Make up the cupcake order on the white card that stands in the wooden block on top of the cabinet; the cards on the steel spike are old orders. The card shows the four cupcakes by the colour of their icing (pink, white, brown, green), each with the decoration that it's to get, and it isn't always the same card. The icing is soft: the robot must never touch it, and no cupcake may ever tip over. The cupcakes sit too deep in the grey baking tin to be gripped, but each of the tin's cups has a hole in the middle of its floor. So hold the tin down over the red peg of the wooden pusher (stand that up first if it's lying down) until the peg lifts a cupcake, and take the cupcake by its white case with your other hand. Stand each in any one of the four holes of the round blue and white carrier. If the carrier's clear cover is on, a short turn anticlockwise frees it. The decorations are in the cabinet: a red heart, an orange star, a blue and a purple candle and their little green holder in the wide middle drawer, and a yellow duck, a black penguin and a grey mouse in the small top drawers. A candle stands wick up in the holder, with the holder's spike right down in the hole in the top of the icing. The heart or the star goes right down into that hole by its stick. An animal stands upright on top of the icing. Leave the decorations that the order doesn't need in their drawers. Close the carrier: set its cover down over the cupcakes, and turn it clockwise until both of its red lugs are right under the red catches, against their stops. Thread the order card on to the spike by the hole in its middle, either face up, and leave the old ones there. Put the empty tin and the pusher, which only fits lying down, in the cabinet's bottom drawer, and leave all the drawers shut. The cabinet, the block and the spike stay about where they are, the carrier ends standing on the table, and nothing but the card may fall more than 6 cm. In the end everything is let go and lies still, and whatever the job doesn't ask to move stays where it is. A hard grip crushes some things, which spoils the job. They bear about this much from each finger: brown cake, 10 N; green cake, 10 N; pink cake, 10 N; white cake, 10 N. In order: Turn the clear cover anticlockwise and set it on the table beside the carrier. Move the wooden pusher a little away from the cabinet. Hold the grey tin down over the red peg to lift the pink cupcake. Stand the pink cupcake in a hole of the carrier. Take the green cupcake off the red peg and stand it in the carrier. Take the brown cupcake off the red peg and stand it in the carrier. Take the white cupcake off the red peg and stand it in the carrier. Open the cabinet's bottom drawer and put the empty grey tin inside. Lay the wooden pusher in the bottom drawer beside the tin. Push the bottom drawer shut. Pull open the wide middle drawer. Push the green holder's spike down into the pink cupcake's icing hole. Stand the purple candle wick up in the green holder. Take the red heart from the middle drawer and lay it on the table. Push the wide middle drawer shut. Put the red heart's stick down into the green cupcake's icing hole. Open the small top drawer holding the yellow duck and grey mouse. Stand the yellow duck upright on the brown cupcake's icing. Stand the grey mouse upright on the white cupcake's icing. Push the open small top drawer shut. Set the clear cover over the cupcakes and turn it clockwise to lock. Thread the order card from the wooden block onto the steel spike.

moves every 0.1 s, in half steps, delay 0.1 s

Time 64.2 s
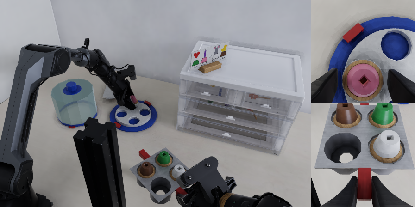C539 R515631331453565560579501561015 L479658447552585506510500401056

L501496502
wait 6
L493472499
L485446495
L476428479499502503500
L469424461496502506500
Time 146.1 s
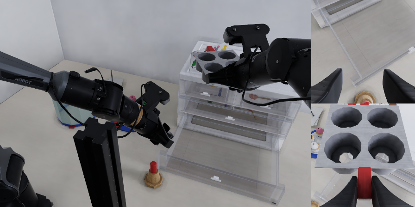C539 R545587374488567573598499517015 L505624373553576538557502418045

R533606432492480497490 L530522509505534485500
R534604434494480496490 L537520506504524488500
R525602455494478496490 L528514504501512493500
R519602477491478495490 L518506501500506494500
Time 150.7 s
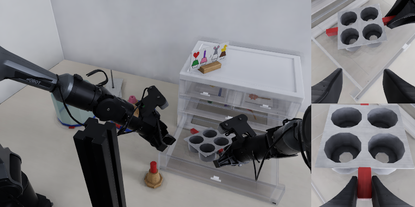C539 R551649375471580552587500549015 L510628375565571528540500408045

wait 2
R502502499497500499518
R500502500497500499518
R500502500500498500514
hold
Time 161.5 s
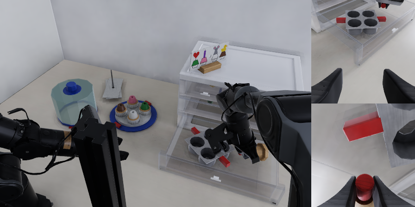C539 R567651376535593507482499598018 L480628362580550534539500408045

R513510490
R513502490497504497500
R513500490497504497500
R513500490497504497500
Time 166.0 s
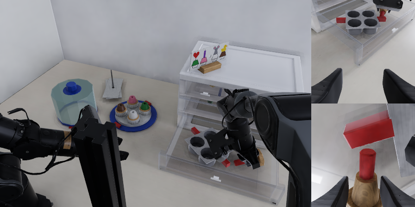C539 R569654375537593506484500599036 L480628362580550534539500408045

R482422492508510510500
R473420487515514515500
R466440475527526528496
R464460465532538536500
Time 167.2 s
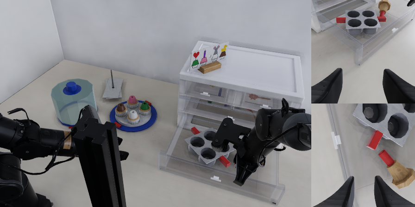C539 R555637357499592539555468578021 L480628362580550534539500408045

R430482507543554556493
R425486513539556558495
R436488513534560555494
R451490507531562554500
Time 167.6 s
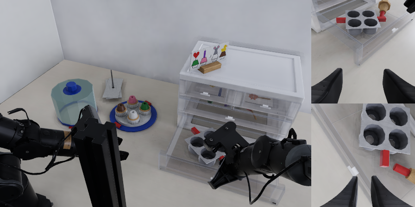C539 R544636355487581558583477551013 L480628362580550534539500408045

R475492497528566551495
R496492491529570549500
R513508488524572538500
R522520491520572528500
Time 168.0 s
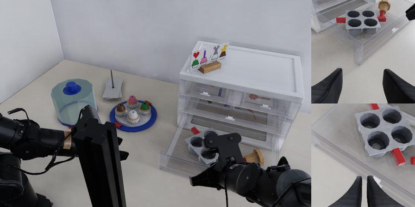C539 R538638353489569571599498516005 L480628362580550534539500408045

R516546507513568512496
R505570517506564500500
R494572533504552490500
R482562546505542487500
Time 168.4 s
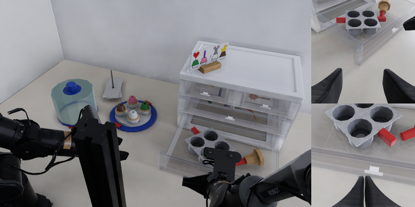C539 R538648353512567573598504480000 L480628362580550534539500408045

R492538555506528489500
R504522557506518493504
R521504567507510495500
R532496578505504496500
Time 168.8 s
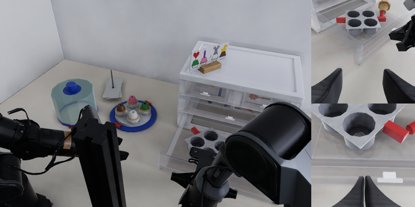C539 R536656361525566571594501465000 L480628362580550534539500408045

R536490589504500494500
R538490597504498494500
R538490599504498494500
R539490601504498494500
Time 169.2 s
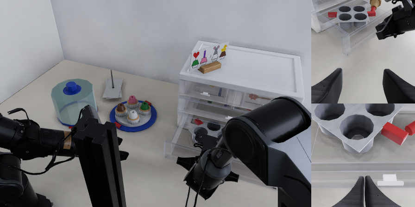C539 R542656374527566570593501463000 L480628362580550534539500408045

R538490599504498494500
R538488597504498494500
R534488588502498495500
R531490580502498495500
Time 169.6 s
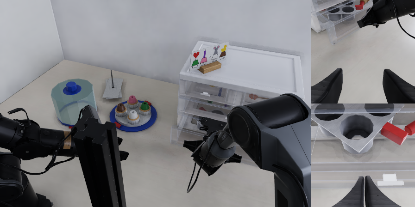C539 R547656389527565571593501463000 L480628362580550534539500408045

R525490566502498495500
R523490555502498495500
R517490541
R512490530
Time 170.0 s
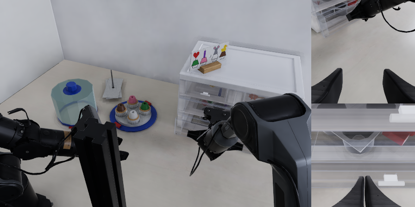C539 R551656399526566571593501464000 L480628362580550534539500408045

R509492518
R507492512
R506492510
R506492510
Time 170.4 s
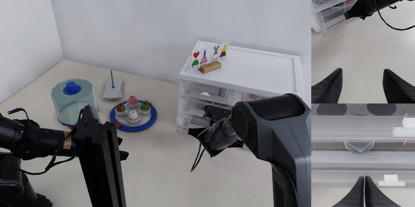C539 R551656401526566571594500465000 L480628362580550534539500408045

R506492508
R506492508
R505492507
R504492505
R504492505
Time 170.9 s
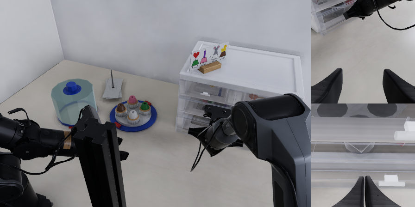C539 R552656402526565571594500465000 L480628362580550534539500408045

R503494503
R503494503
R504496500
R503496501
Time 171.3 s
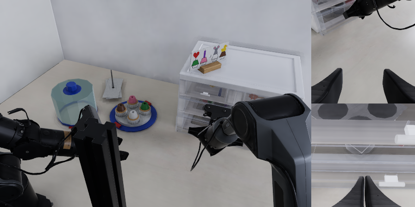C539 R552656402527565571594500465000 L480628362580550534539500408045

hold
hold
R502498506
R505500511
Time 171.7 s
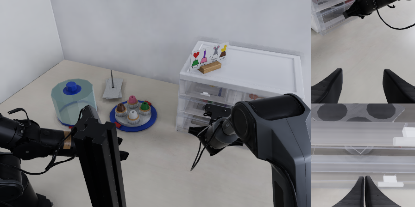C539 R552655402527565571594499465000 L480628362580550534539500408045

R504500509
R504502509
R503504507
R503504507
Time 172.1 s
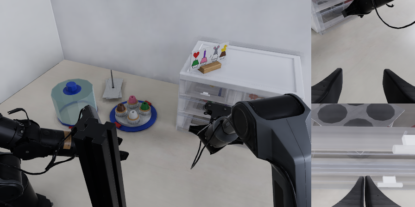C539 R552655403528564572594499465000 L480628362580550534539500408045

R500500500
R500500500
hold
hold
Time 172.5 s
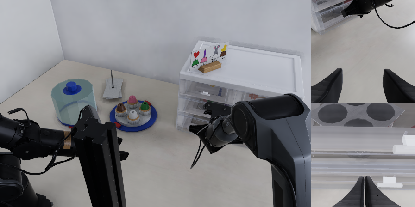C539 R552655404528564572594499465000 L480628362580550534539500408045

R497484477500500500514
R495468457502500499508
R502444443504500498519
R507430439506500500515
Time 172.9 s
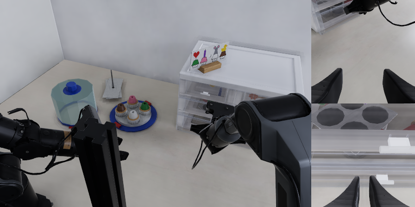C539 R554651401529563572593499464013 L480628362580550534539500408045

R512422450506498500528
R514420462507496497520
R512438476506496498517
R507460484502498499508
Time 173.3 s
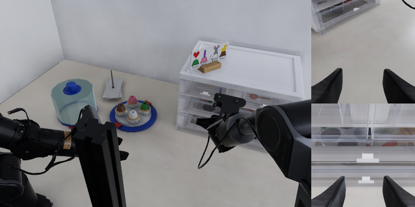C539 R556636395530557576593500464045 L480628362580550534539500408045

R499486487
R493502488
R492508490496496502500
R490508491496496502500
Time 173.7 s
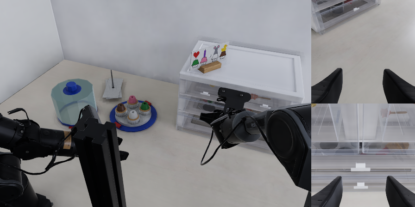C539 R558632394531556577593499463050 L480628362580550534539500408045

R490508491497496503500
R490508491497496503500
R491508493497496503500
R492506497
R495504498
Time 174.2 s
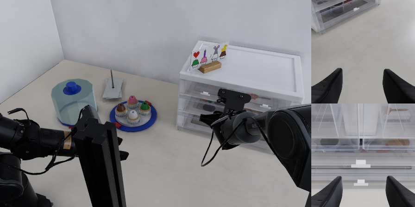C539 R557632393530557577593500464050 L480628362580550534539500408045

R497500499
hold
hold
hold
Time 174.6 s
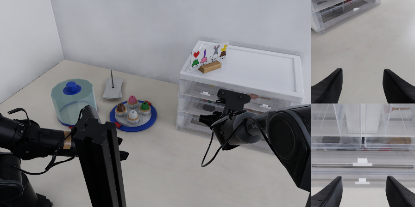C539 R557632393529557577594500465050 L480628362580550534539500408045

hold
R504510516
R508518529
R510522535
R510524535500502500494
R510522530500502500494
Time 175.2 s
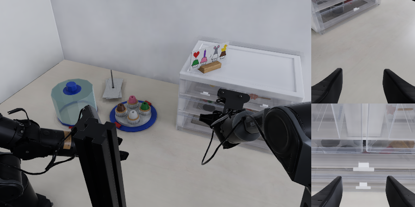C539 R558634396529557577594500465049 L480628362580550534539500408045

R509518527
R509516522
R507514521
R507512517
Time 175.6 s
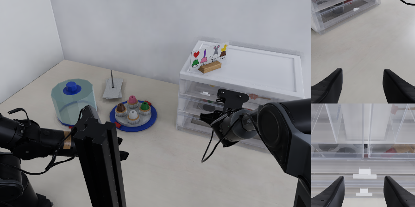C539 R559637400529557577593500464045 L480628362580550534539500408045

R507512517
R507512517
R506512515
R505508511
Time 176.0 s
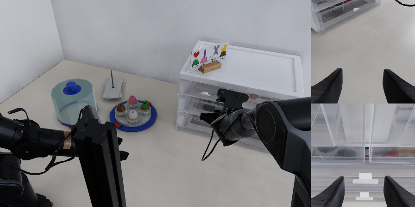C539 R559638401529557577593500465045 L480628362580550534539500408045

R505506507
R505506507
R505506507
R504506505
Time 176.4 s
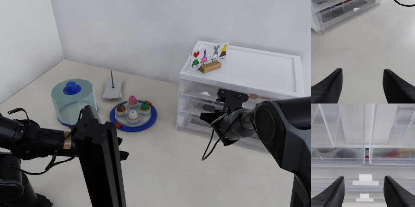C539 R559638402529557577593500465045 L480628362580550534539500408045

R502504506
R504502505
R504500505
R503500503
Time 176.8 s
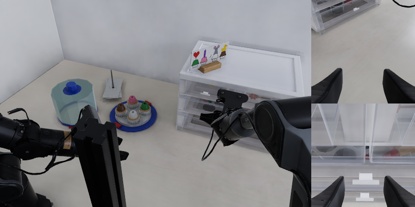C539 R559639402529558577593500464045 L480628362580550534539500408045

R503500503499502498476
R503498503499500498476
R502496504501500497488
R502496504501500497493
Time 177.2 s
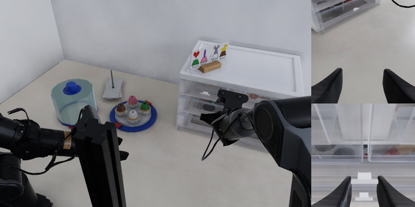C539 R560640402529558576593500464029 L480628362580550534539500408045

R501496502502500499493
R501496502501500497493
R501496502
R501496502
R501496502
R501496502
R501496502
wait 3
R489500474
R480502446
R482502447
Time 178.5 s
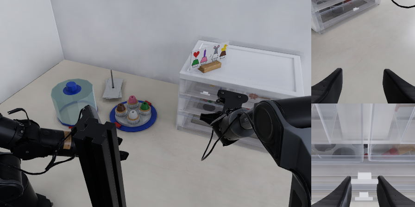C539 R559640401530557576593500463029 L480628362580550534539500408045

R477504434
R473504424
R479502437
R476502432
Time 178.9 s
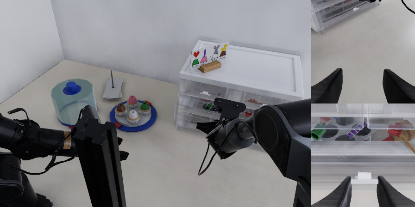C539 R556640392531557576593499463029 L480628362580550534539500408045

R473504423
R478502436
R476502432497500503490
R473504423
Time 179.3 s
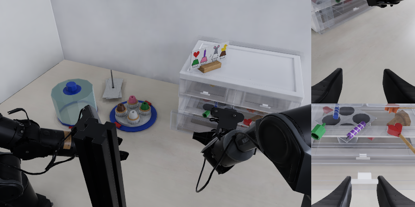C539 R552640383531557576593499463029 L480628362580550534539500408045

R478502436
R478502436
R479502437
R480502435
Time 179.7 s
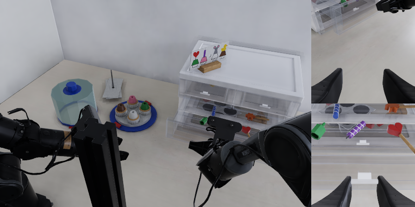C539 R548640374531557576593499463029 L480628362580550534539500408045

R487502453
R490502461
R491502463
R490502461
